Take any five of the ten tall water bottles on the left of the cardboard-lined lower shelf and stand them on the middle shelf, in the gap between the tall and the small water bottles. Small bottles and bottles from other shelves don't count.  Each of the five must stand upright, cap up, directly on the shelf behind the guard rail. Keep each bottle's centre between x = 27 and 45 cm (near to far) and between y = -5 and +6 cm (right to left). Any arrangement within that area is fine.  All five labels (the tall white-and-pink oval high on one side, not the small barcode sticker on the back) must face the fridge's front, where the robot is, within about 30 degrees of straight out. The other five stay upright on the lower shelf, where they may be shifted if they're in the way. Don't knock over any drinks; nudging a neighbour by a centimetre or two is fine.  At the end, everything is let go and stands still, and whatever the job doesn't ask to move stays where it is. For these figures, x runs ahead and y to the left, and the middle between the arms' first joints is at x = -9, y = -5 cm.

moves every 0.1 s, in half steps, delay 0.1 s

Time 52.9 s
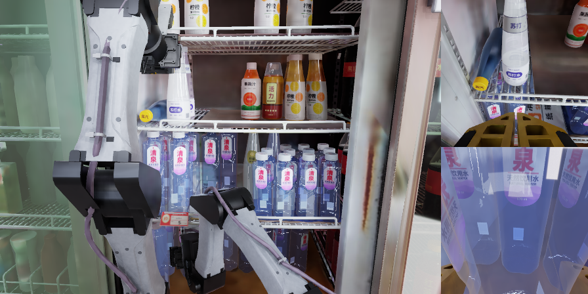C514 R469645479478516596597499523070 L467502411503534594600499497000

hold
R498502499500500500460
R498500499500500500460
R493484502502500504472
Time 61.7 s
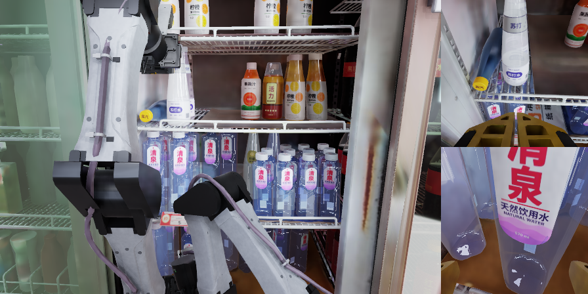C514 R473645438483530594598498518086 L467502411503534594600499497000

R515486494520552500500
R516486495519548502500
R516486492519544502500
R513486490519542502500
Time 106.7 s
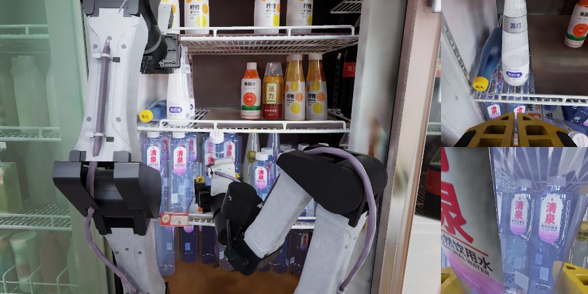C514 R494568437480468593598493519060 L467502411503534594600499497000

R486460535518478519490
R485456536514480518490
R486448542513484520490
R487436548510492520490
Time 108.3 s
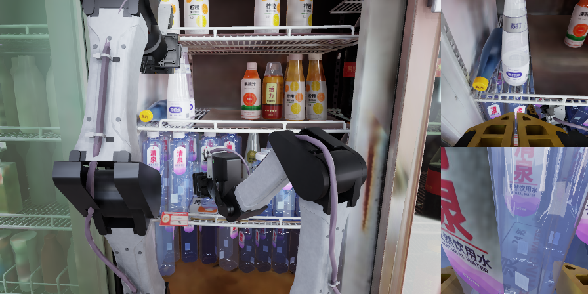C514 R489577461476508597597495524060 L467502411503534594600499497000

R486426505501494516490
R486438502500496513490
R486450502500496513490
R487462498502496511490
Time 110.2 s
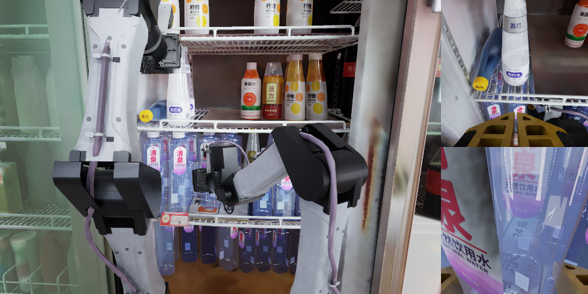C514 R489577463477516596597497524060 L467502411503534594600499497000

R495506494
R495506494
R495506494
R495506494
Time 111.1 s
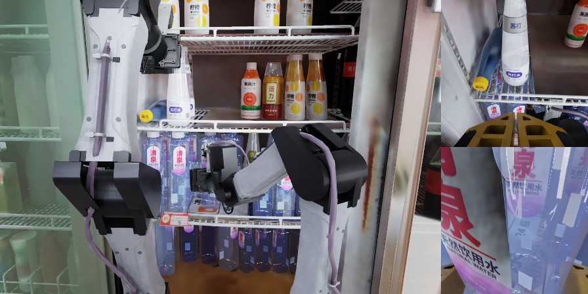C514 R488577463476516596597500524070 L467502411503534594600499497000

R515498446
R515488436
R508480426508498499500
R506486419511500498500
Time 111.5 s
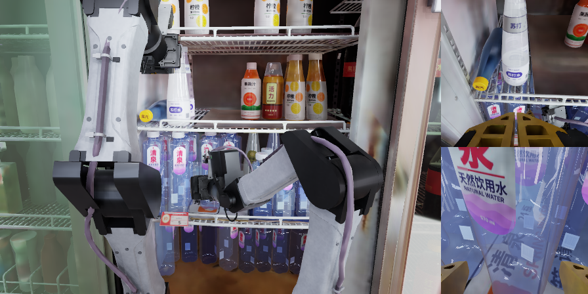C514 R489580453473520594596501527070 L467502411503534594600499497000

R505494434508502496500
R505504441508504496500
R503512440510504497500
R499522432510504497500
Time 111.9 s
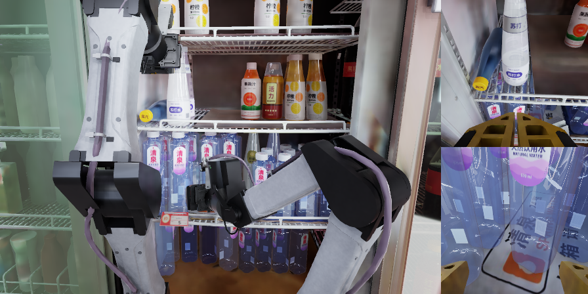C514 R486584441469519593595501531070 L467502411503534594600499497000

R507510455508506496500
R507514460507506498500
R504520458508504499500
R499532452507502498500
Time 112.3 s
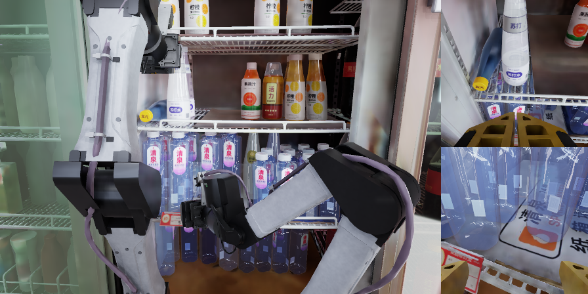C514 R484590432466519592594500534070 L467502411503534594600499497000

R500544460504502495500
R500554470501502496500
R505548484500504493500
R505556494499502492500
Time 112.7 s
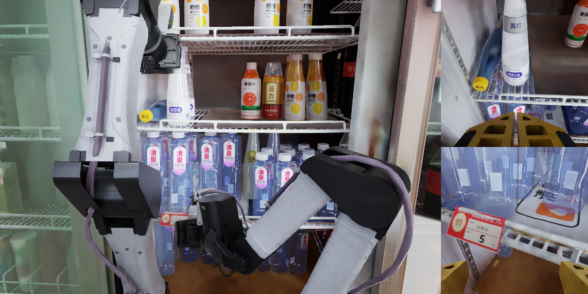C514 R482600425463521591593500537070 L467502411503534594600499497000

R502560504499502494500
R499576504496498492500
R497584510493496490500
R495580516493494492500
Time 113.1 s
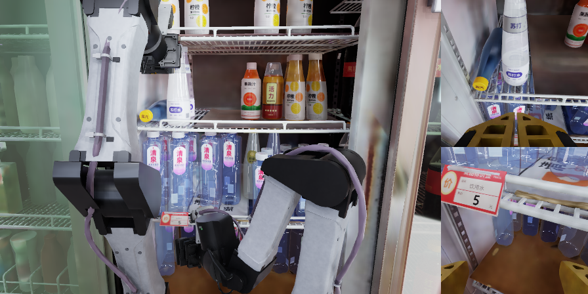C514 R480611425463523590592501538070 L467502411503534594600499497000

R496580522493492492500
R501552518496494492500
R495548524498494493500
R486542535503492500500
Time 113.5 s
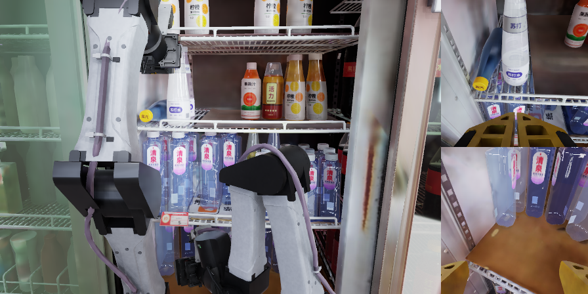C514 R480624427460529587591501541070 L467502411503534594600499497000

R485554544502492497500
R475550554504492498500
R466540562508490499500
R469528557510490497500
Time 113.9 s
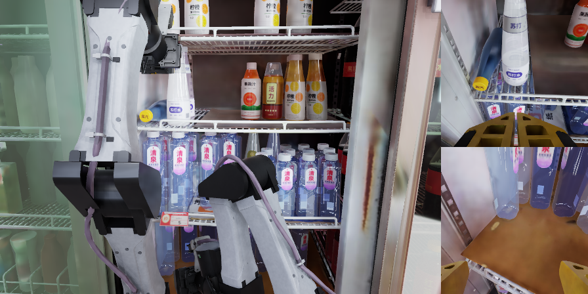C514 R477636434458531585590503543070 L467502411503534594600499497000

R469520561512490497500
R461512571516490499500
R457510580517490500500
R457506580518490499500
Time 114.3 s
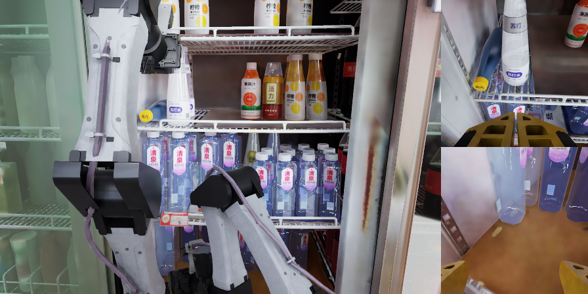C514 R471642443454529584588505547070 L467502411503534594600499497000

R458502579518490499500
R463502572517490498500
R476500555514492495500
R482498547512494494500
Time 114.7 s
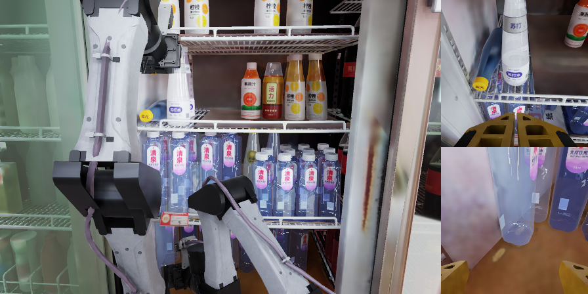C514 R464644453449523583586505551070 L467502411503534594600499497000

R483496545512494494500
R485496546514496495500
R489496542514498495500
R493496535512498494500
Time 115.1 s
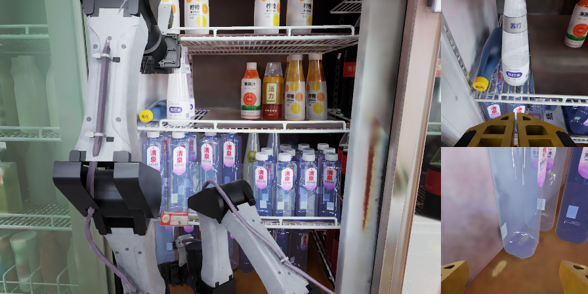C514 R460645458447520582584505554070 L467502411503534594600499497000

R498494529510498493500
R500494530510500493500
R499494532510500493500
R499494532512500494500
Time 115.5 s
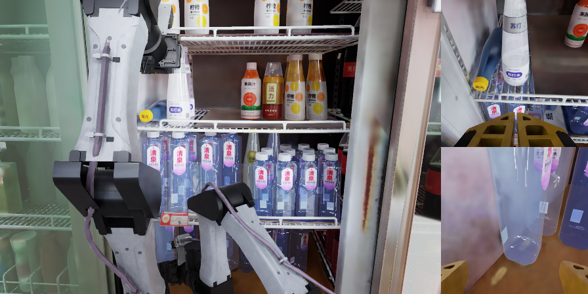C514 R459646460446520582584504555070 L467502411503534594600499497000

R499494532512500494500
R501492528509500494500
R505490524509500494500
R507490520509500494500
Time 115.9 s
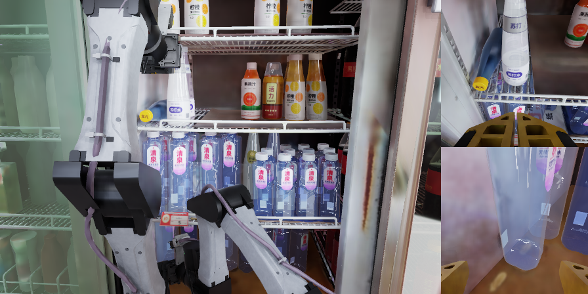C514 R458646462445519581583504555070 L467502411503534594600499497000

R507488520509502494500
R506488519509502494500
R506488519509502494500
R506488519509502494500
R506488519510502493500
R506488519509502494500
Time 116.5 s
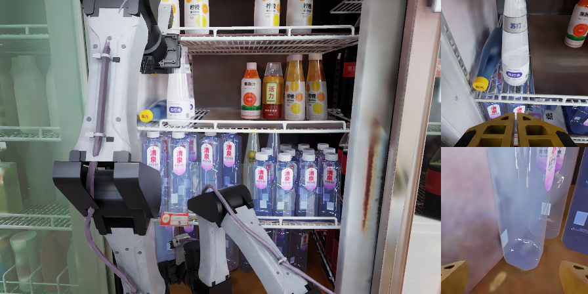C514 R458646462445519581583504556070 L467502411503534594600499497000

R508492516509502494500
R506492515508502496500
R506494515508502496500
R506492512508502496500
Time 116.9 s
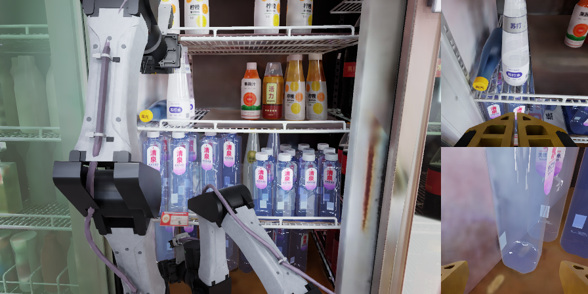C514 R458646463445519581583503556070 L467502411503534594600499497000

R506492512506502495500
R506492512507502498500
R506490512507502498500
R506492512507502498500
R506492512507502498500
R506492512507502498500
R506492512507502498500
R506492512507502498500
R506492512505502496500
R504494508
R502494504
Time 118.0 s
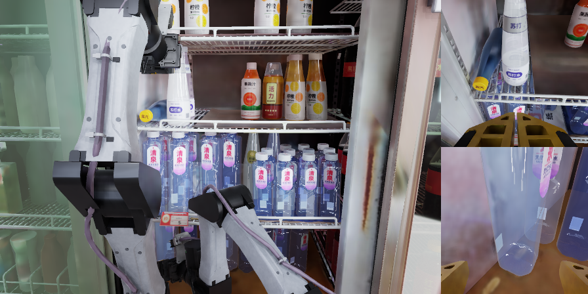C514 R458646464445518582583501555070 L467502411503534594600499497000

R500494503
R500494503
R491494518
R481494536
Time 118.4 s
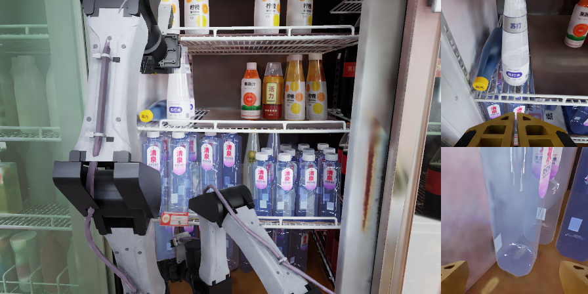C514 R458646464445518582583500555070 L467502411503534594600499497000

R473496549
R474500548
R479504534
R485504529
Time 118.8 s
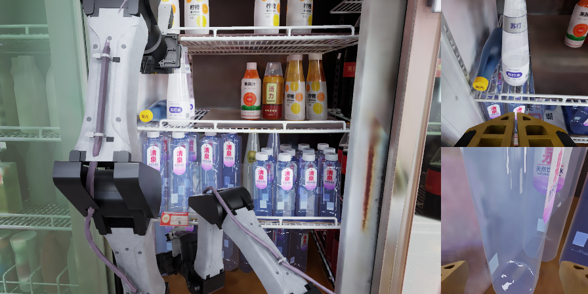C514 R453645472446517582584500555070 L467502411503534594600499497000

R489504527
R491504526
R492502524
R491504518
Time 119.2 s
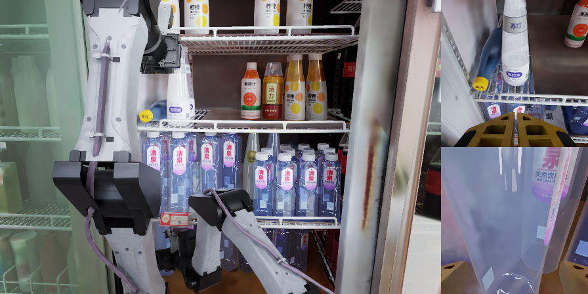C514 R452645477446517583584500555070 L467502411503534594600499497000

R494504515
R494506515
R492504517
R492504517
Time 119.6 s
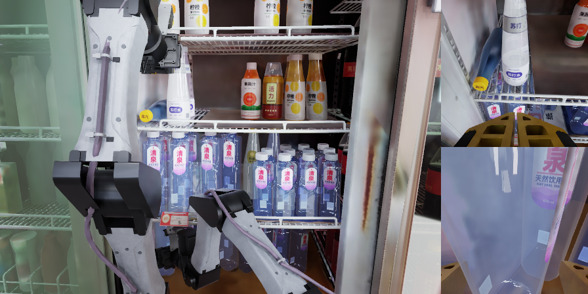C514 R451645479445517582583501556070 L467502411503534594600499497000

R493502512
R492500507
R492500504
R493500502
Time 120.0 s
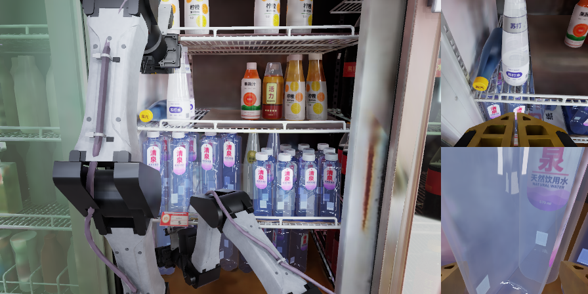C514 R451646480445517582583501555070 L467502411503534594600499497000

R492500501
R492500501
R492500501
R493500502
R492500501
R495500504
R495500504501500498460
R495500504501500498460
R495486506504500501472
R492468511506500505472
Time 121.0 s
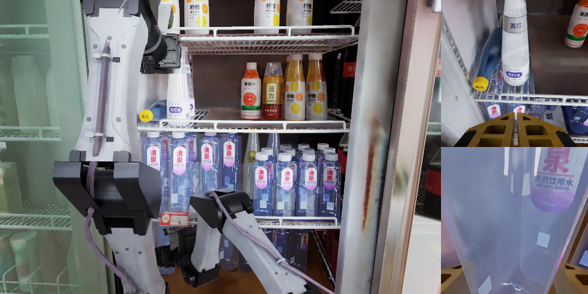C514 R450645480445517581583500556059 L467502411503534594600499497000

R489452514510498507472
R486436519513498510490
R487420520514498511490
R486404522518500513490
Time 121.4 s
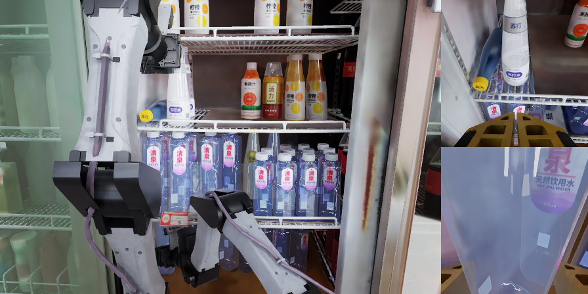C514 R450645481445517581583500556059 L467502411503534594600499497000

R487396520519502514490
R488388516521506516490
R492388507520512517490
R498390499518520516490
R505392486518528516490
R504392475515532516490
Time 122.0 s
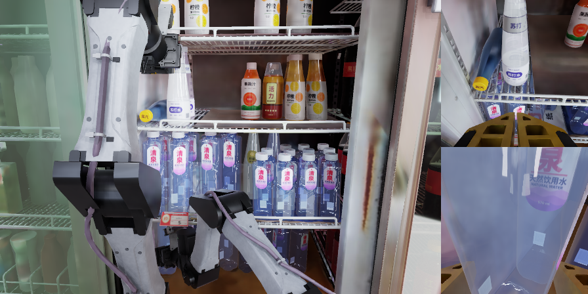C514 R452646479450517585586498551059 L467502411503534594600499497000

R505394471516536519490
R509394469514540521490
R513398467513544522490
R517402465513546522490
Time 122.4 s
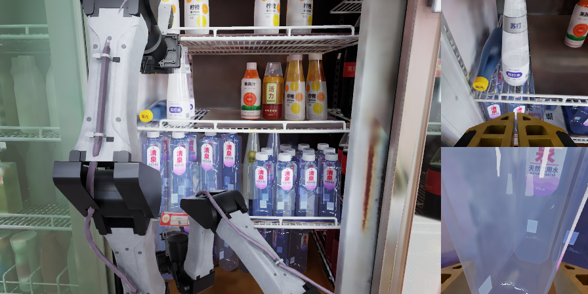C514 R453646472463518591593497538059 L467502411503534594600499497000

R518408466513548522490
R521412466513548522490
R521416473514542521490
R521420478514538521490
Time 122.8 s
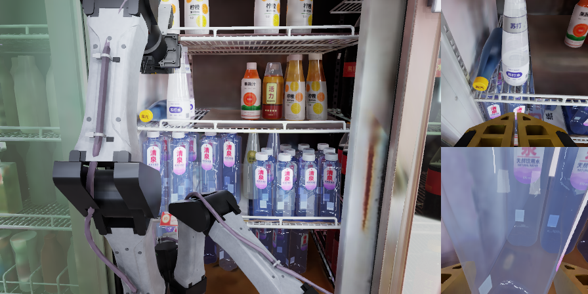C514 R455646465480518596598496521059 L467502411503534594600499497000

R519434484512530517490
R515448486511524516490
R509448492509518514490
R506458495509512512490
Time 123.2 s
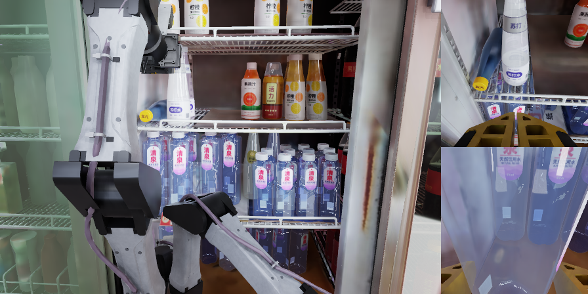C514 R457646463490517598599497511059 L467502411503534594600499497000

R504468495506508509490
R502476494504506508490
R502480494504504508490
R502482494504504508490
R503488492504504505490
R503494492502504504490
R503500492500502503490
R506504492
R504502491
R506504492
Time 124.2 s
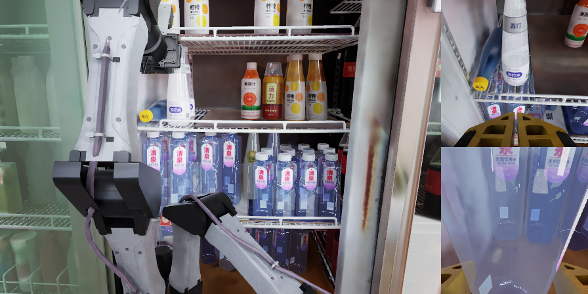C514 R457646463490516598599497510059 L467502411503534594600499497000

R504504491
R503502492
R503502492
R503502492
R503502492
R503502492
R503502492
R505502494
R505502494
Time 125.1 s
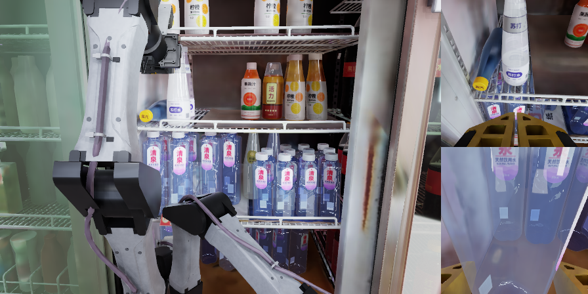C514 R457646463491516598599498510059 L467502411503534594600499497000

R503502492
R502504494
R502504494
R502504494
R502502494
R502504494
R502504494
R502504494
R502504494
R502502494
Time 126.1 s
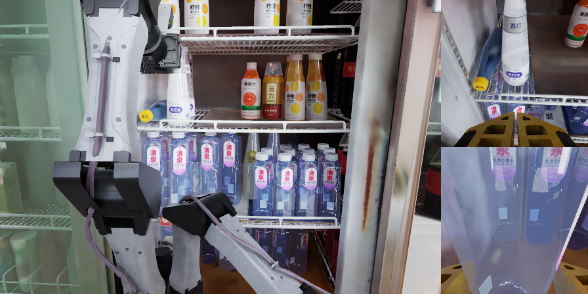C514 R458646463491516598600499510059 L467502411503534594600499497000

R501504496
R501504496
R501502496
R501502496
R500504497498500496522
